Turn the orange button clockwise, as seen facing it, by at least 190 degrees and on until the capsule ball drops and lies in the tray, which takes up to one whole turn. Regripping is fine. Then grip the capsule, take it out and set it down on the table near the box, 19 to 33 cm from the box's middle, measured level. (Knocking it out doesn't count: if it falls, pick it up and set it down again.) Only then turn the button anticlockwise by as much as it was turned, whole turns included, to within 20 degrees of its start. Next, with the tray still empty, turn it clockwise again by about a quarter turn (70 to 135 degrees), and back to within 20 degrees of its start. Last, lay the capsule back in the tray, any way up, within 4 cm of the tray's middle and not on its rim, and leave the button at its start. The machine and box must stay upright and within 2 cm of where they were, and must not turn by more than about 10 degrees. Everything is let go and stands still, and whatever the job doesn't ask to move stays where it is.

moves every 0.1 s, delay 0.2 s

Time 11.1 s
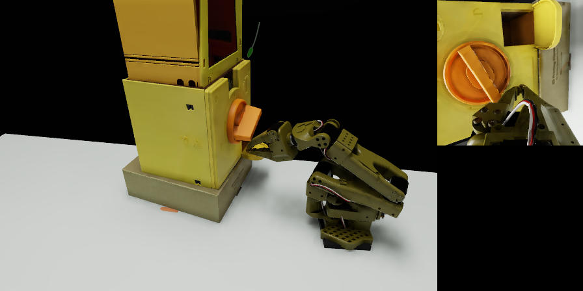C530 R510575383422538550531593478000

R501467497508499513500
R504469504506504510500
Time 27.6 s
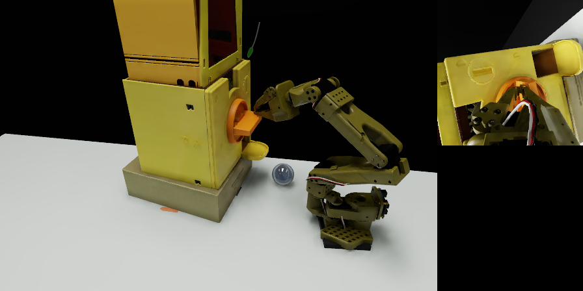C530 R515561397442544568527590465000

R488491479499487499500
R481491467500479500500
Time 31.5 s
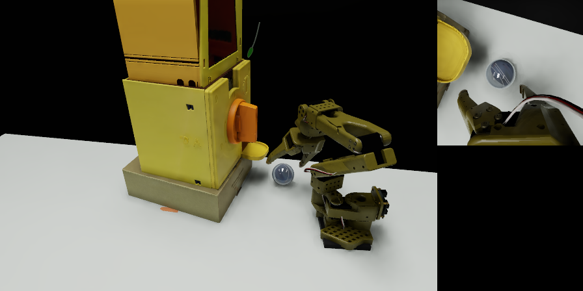C530 R537597392493595529600506504066

R499498501
R499499501
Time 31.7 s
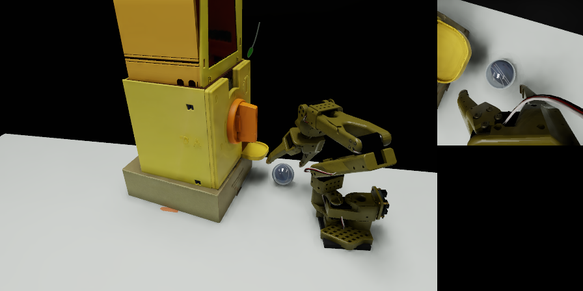C530 R537597393493595529600506504066

hold
hold
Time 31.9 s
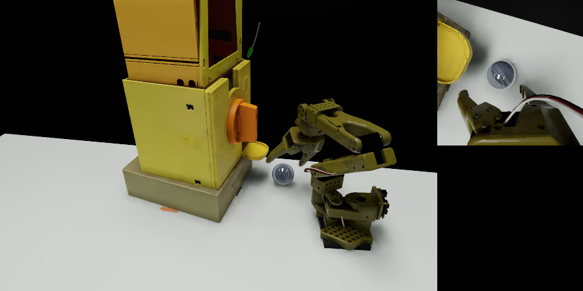C530 R537597393492595530600507504066

hold
hold
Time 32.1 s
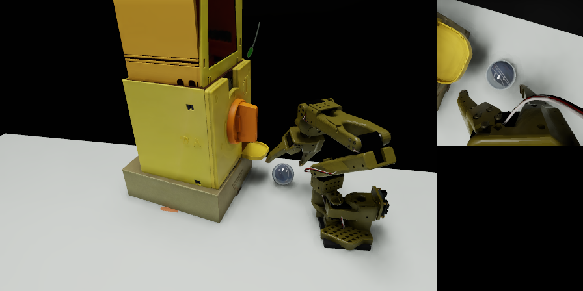C530 R537597393493595530600506504066

R499506497498499499500
R500513495495498498500
R500521499495500499500
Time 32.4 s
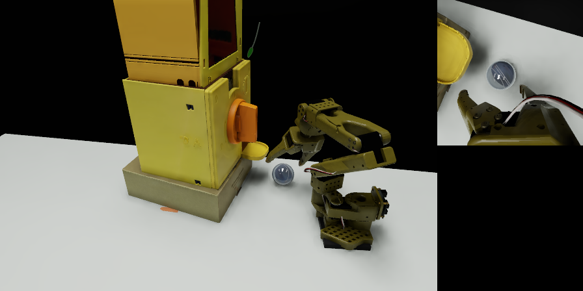C530 R537596393492595530600507504066

R501527501496501499500
R500521503499501500500
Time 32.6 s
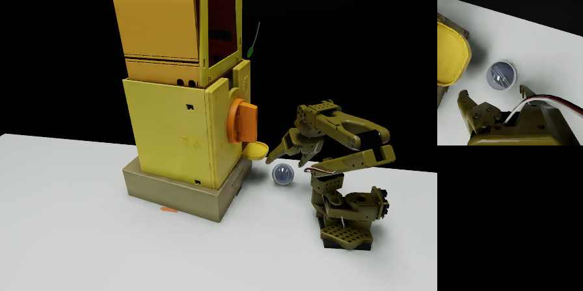C530 R537599394493595529600506505066

R498514505501500500500
R497508505502500501500
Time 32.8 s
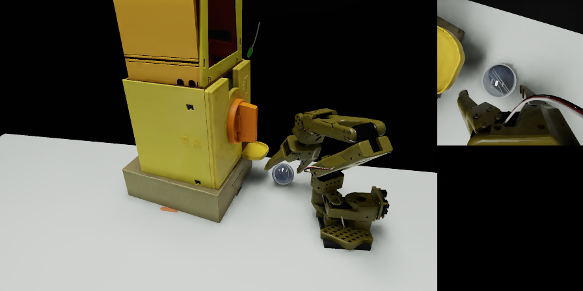C530 R537604395493596529600506505066

R498506503501500501500
R498504501500499500464
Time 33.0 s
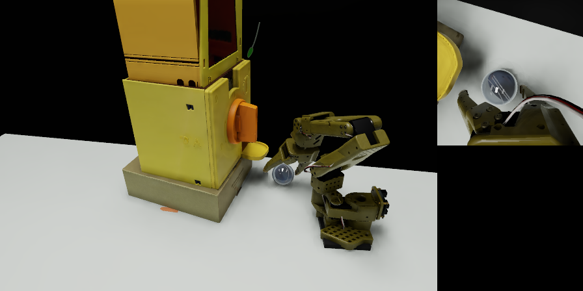C530 R536605397492595531600507505066

R498503498499499500464
R498502497499499500474
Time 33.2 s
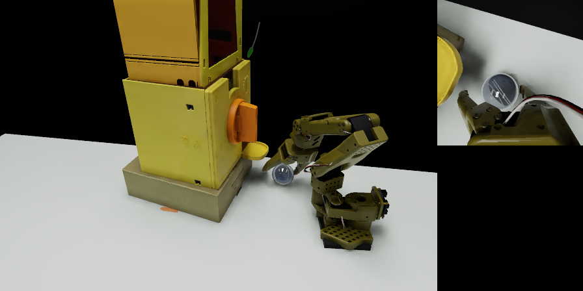C530 R536606398492594532600507505061

R499502498499499500483
R500502498499500500483
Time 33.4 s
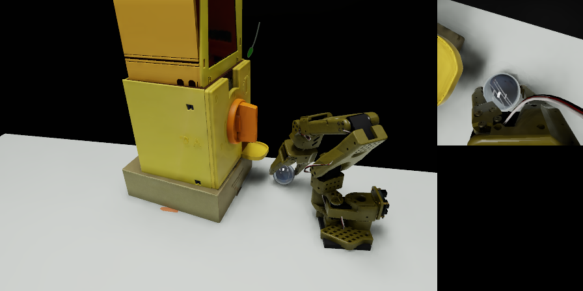C530 R536606397492594532600507506048

R500502498499500500483
R500502498
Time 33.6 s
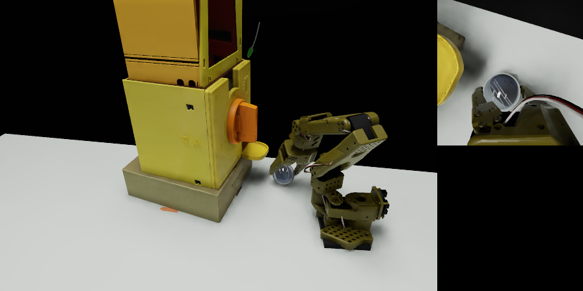C530 R536606397492595531600507506048

R500501498
R500501498
hold
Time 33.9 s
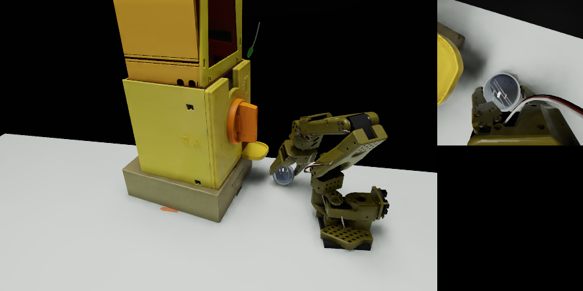C530 R535606397492595531600507506048

R500497499500496499490
R500492500501493498490
R499478500506483496490
R498465502512475495490
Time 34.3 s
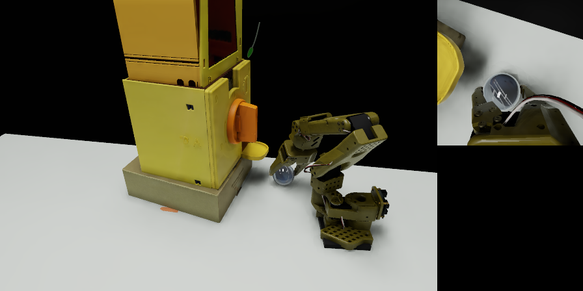C530 R536606396492595529599505510048

R492451510524472497490
R488445513531472499490
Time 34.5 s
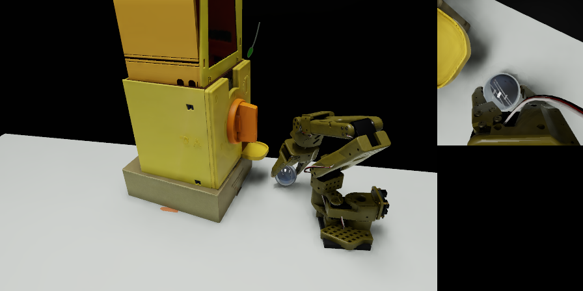C530 R536603395492595530597501524048

R477455519533476503490
R468468522531479507490
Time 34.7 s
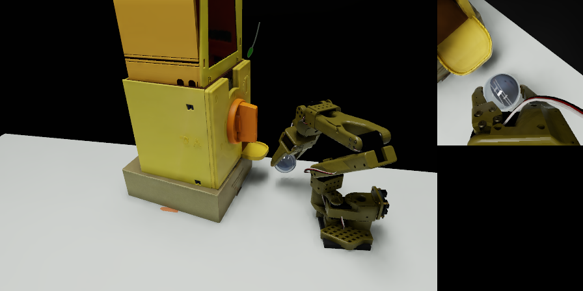C530 R533590398484586548588490547048

R471488517520485505490
R479504510508491503490
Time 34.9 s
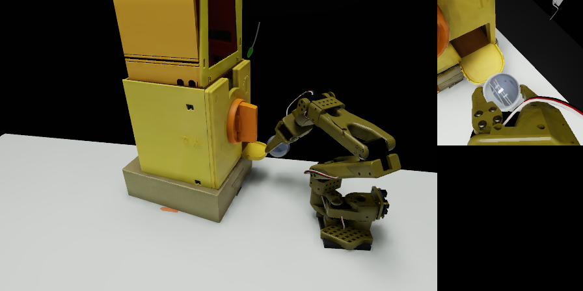C530 R527584402472572563581482557048

R489511505501496500490
R494509503500498500490
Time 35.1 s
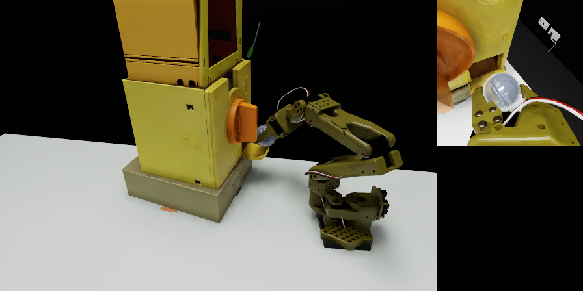C530 R522583405465566566577480560048

R496506502
R497505501499499499490
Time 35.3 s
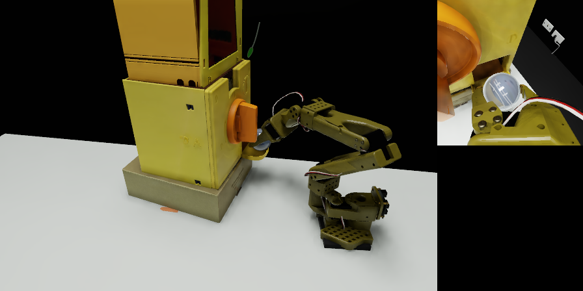C530 R521585405464566566576480562048

R499502501
hold
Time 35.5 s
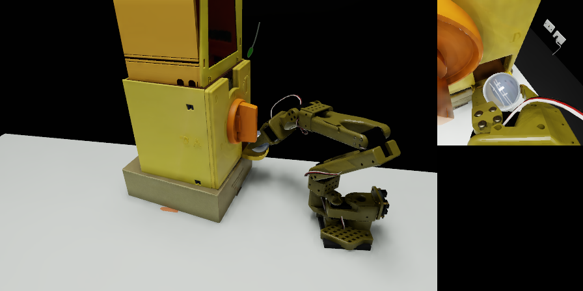C530 R520586406464566565576480562048

hold
hold
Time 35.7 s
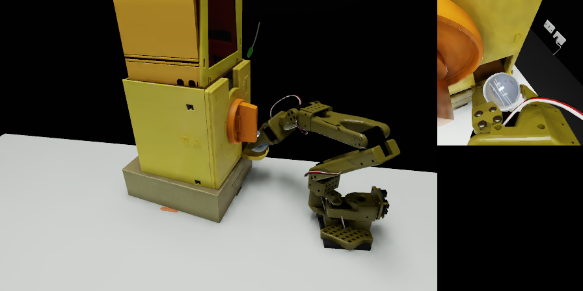C530 R520586406463566566576480562048

R500501501500500500514
R500500501500500500507
R500501500499500500505
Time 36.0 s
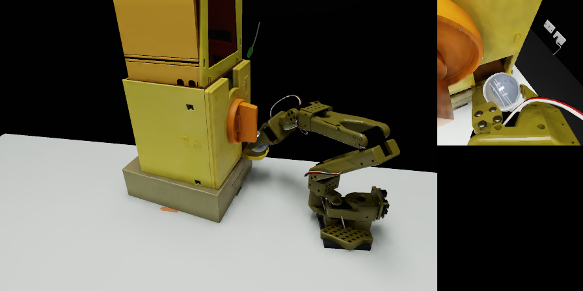C530 R520586406463566566576480562048

hold
hold
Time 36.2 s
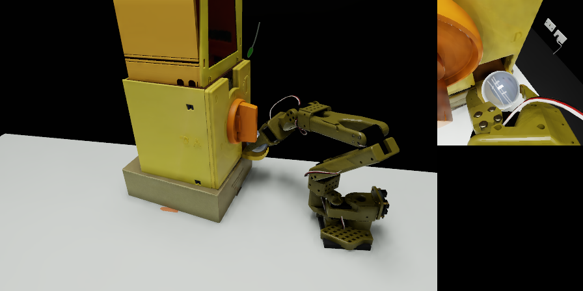C530 R520587406464567565576480563055

hold
R501499501500501500504
R503499502
R505497502500503500500
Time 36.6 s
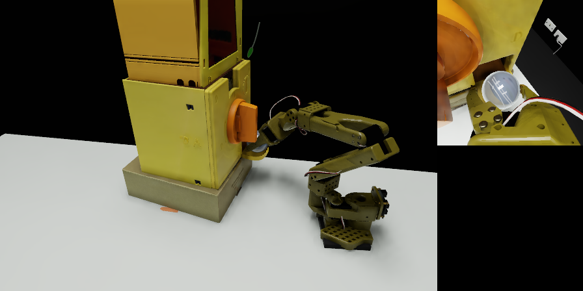C530 R520587406464567565576480563056

R508496501500504501500
R513495498500506500500
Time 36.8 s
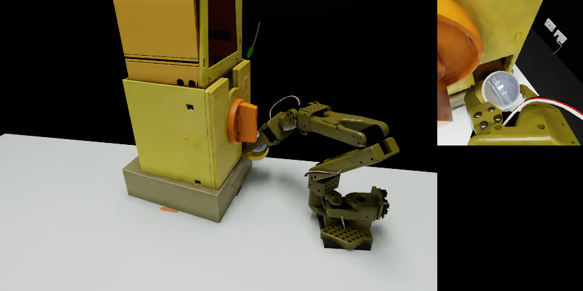C530 R520587406464567565575480563058

R516492496501507501500
R520490490501508501500
